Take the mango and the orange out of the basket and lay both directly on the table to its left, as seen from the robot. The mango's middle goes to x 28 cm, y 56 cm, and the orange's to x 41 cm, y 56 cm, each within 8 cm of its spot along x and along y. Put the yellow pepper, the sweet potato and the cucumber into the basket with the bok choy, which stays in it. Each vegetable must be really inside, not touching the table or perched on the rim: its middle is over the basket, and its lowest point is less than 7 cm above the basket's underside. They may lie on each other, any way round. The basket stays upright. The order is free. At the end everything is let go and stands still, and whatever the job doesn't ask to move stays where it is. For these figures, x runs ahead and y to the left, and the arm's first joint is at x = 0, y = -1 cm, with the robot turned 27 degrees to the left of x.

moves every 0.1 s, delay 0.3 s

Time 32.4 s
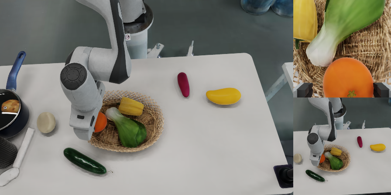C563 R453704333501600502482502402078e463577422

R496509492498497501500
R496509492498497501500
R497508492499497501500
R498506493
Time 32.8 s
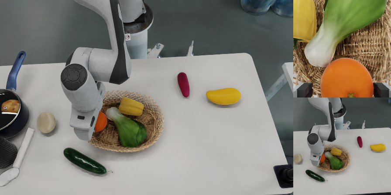C563 R453704333501600502482502402078e463578421

R499503494
R500501496
R500499498
hold
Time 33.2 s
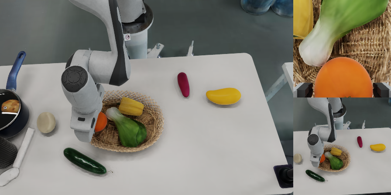C563 R452706332500600501485501401078e462579420

hold
R500499502
R500499502
R500499502
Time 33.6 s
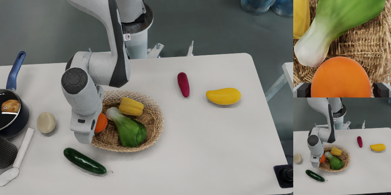C563 R452707331500600500485500401078e462580419

R500499502
R500499502
R500499502
R500499502
R500499502
R500499502
R500499502
R500499502
R500499502
R500499502500500500495
R500499502500500500495
R500499502500500500493
R500499502500500500493
R500499501500500500495
R500498501500500500493
R500498501500500500495
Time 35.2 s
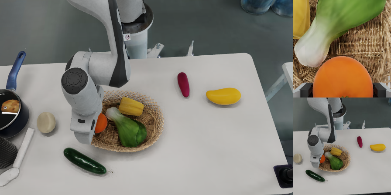C563 R452707331500600501485501401070e462580419

R500498501500500500495
R500499501500500500506
hold
hold
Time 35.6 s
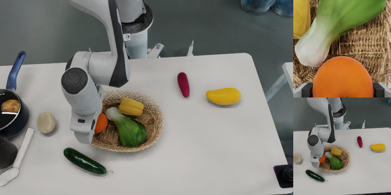C563 R452707331500600501485501401069e462580419

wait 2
R500491499
R500482499
R509463499500502500500
R517447499
R539447500500505500500
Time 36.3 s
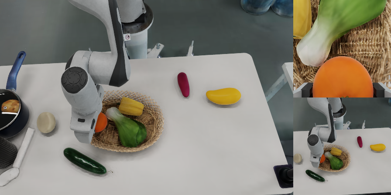C563 R452706331500600501485501401069e462579420

R558453501500507500500
R578471502500509500500
R590487503500511500500
R593499502500512500500
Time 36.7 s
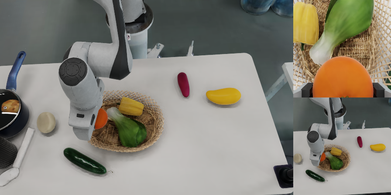C563 R456693330500600501484501401069e465573425

R592504501500513500500
R589504499500514500500
R587504497500514500500
R587505494500515501500
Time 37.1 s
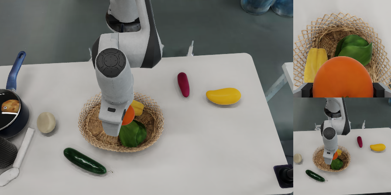C563 R482687331500600500476501403069e473570429

R587506490500515501500
R589510487500514501500
R590514485500514501500
R591520484500513501500
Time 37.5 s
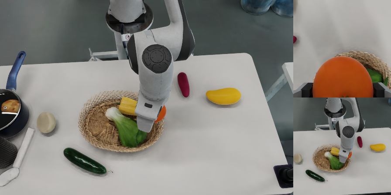C563 R508686334501600500465501406069e482570429

R591524483500513501500
R588533482500512501500
R584541482500511501500
R567549483500509501500
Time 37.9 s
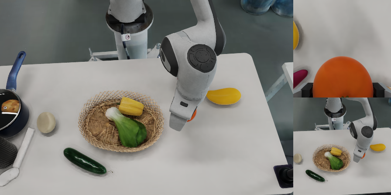C563 R537687334501600500454501411069e493576426

R551555484500507501500
R531552485500505501500
R517546485499504501500
R509536486498503501500
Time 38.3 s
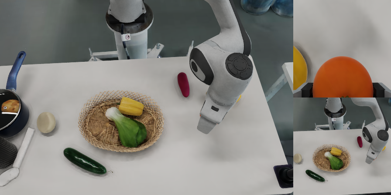C563 R556695334501600501448501415069e501584421

R506527488497503500500
R507518489497503500500
R508513490497503500500
R509509490497502500500
